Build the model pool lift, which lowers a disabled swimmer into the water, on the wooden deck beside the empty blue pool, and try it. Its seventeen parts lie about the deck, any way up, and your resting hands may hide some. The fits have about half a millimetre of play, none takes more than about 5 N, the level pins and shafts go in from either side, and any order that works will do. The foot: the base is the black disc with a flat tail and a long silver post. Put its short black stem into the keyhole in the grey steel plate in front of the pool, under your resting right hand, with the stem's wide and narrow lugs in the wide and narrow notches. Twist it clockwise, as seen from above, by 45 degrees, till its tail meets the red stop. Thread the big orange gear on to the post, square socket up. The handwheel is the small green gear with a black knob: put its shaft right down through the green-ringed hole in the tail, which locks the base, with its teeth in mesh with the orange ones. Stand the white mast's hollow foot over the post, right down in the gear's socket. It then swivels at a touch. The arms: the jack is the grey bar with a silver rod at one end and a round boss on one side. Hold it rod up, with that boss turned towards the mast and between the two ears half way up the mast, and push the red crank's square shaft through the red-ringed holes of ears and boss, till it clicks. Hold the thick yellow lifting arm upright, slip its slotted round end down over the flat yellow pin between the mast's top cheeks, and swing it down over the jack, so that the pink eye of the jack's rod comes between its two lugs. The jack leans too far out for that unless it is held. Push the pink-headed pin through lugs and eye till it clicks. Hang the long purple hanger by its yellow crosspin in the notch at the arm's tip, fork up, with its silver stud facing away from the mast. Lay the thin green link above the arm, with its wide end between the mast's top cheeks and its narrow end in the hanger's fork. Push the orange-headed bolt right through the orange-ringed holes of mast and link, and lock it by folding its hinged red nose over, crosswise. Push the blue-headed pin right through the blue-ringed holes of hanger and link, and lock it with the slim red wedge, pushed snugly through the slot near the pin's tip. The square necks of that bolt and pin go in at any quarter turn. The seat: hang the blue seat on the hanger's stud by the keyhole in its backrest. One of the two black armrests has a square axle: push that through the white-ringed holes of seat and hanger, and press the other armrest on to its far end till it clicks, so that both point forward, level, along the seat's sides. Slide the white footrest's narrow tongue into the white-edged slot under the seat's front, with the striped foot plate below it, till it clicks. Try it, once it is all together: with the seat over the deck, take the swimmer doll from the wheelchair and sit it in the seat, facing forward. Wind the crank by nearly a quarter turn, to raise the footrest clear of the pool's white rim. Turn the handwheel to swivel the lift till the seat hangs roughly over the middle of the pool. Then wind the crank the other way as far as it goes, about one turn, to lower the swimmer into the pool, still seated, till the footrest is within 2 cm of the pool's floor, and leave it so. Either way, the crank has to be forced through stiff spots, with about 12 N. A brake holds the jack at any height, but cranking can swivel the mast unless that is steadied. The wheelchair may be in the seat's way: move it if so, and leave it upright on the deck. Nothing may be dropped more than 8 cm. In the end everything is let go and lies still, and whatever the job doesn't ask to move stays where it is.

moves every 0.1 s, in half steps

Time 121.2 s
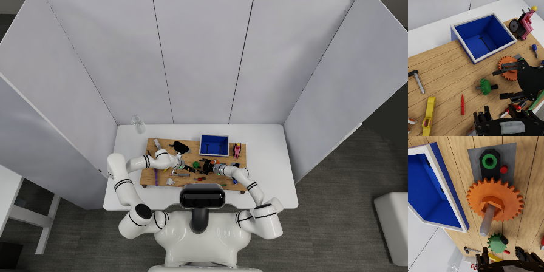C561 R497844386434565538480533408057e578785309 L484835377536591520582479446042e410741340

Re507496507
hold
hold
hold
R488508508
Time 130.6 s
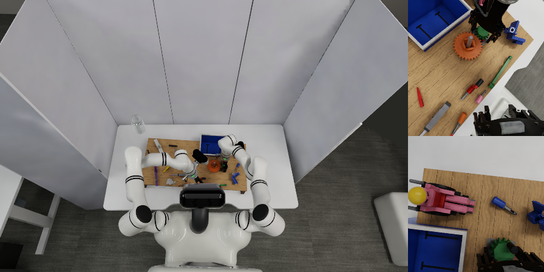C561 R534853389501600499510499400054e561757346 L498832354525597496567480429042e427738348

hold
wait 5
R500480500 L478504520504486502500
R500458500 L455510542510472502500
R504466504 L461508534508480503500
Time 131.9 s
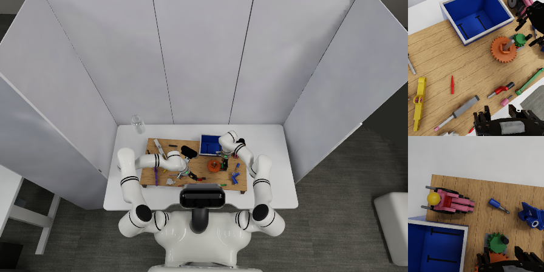C561 R534844389501600499510499401053e565754347 L486835366521597511585487449041e419738345

L453510544511472503492
L459508533508480503494
L464508531507480502500e482516489
L455510542508472503500e482520487
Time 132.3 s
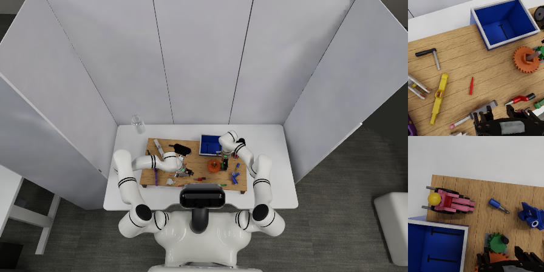C561 R534844389501600499510499401053e565753347 L477836374516597520593492465034e416739344

L461510531507480504500
L465508530507480502500
L456510541508472503500
L462508533507480504500
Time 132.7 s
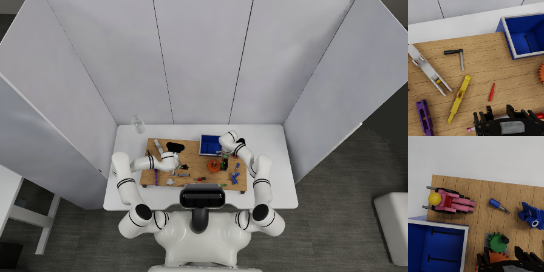C561 R534844389501600499510499401053e565753347 L469838381510596528598495481034e414741342

L462510533508480503500
L455512539510472502500
L461510531506480503500
L465510530506480503500
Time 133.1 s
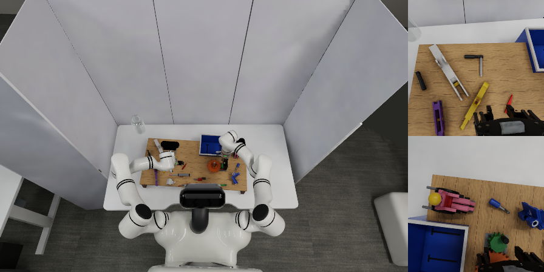C561 R534844389501600499510499401053e565753347 L461840388503594534600498497034e413743341

L455510539508472503500
L462508530506480503500
L465508530507480502500e502524493
L456510541510472502500e507530493
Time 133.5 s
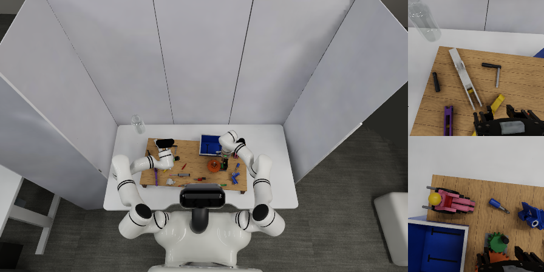C561 R534844389501600499510499401053e565753347 L453841396495592539599499515034e414746340

L461510528507478504500
L466510529506480503500
L463510537507476502500
L466506534508480503500
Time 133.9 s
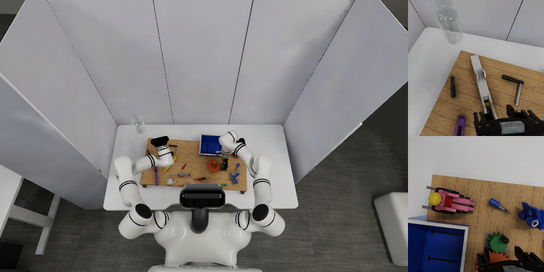C561 R534844389501600499510499401053e565753347 L444843403485590542595500532034e416750340

L479504525507484502500
L478504523504484502500
L479504522504488502500
L487504518504490502500
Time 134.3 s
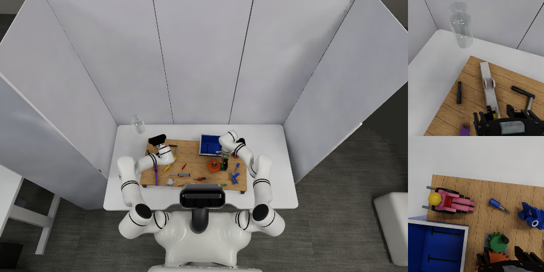C561 R534844389501600499510499401053e565753347 L439844407480588543591500542034e418751341

L493502510503494500500
L494500508503496500500
L491500511503494500500
L491502511501494501500
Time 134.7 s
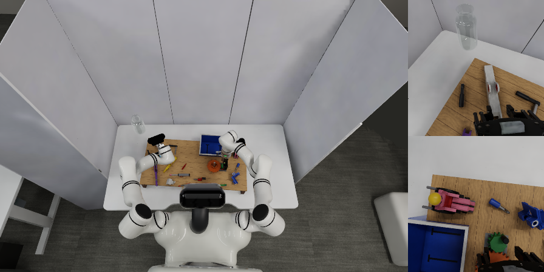C561 R534844389501600499510499401053e565753347 L437845409477587544589500546034e419752341

L495502510501496501500
L497502508501496499500
L494500508501496499500
L494500505
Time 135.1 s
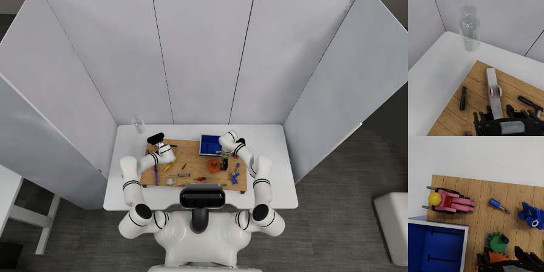C561 R534844389501600499510499401053e565753347 L436845411476587544587500549034e421752341

hold
hold
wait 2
L497514508501498501500
L494526514
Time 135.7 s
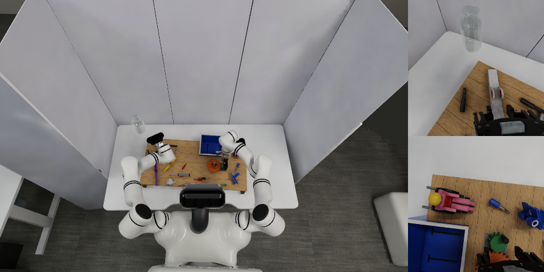C561 R534844389501600499510499401053e565753347 L435847412475586544587500550034e422753341

L498526510
L498520510
L497516508
L498514507
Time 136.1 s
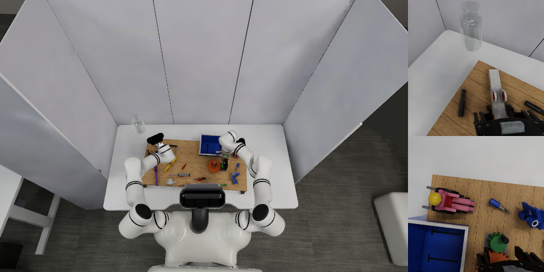C561 R534844389501600499510499401053e565753347 L434851414475586544587500550034e425755341

L500512506
L498510504
L500510506
L500512506
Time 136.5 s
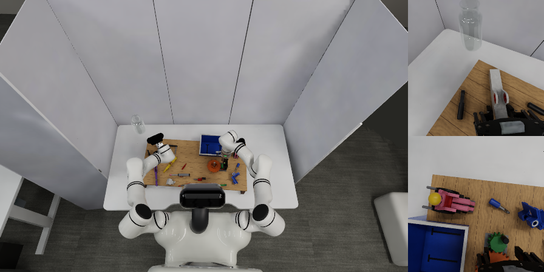C561 R534844389501600499510499401053e565753347 L433853415475586544587500550034e426757341

L501508504
L501504501500500500489
L501502501500500500489
L501500501500500500470
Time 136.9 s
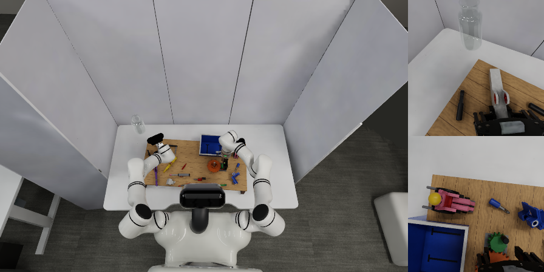C561 R534844389501600499510499401053e565753347 L433854415475586544587500550023e427757341

L501500501500502500475
L500500500500502500478
L500500500500500500478
L497500500500500500478
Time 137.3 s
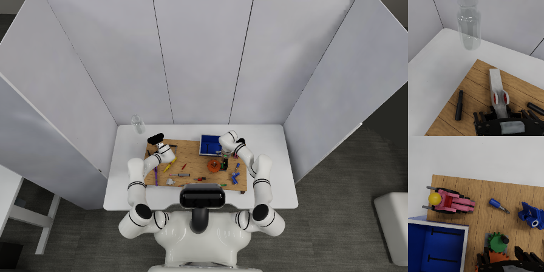C561 R534844389501600499510499401053e565753347 L434854415475586544587500549022e427757341

hold
hold
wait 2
R512490483497490506500 L503470500
R522478465494480511500 L504440502
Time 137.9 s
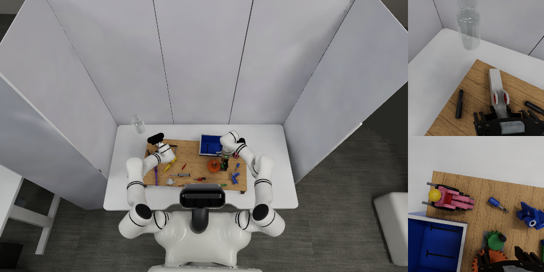C561 R534842386497600498516498401053e568754347 L435851415476587544587500549022e425755341

R526484475496488507500 L498450507
R523486481497492506500 L516460515504502493490
R517482474495486510500 L543458517506506486490
R525482468494484508500 L549448523509508486490
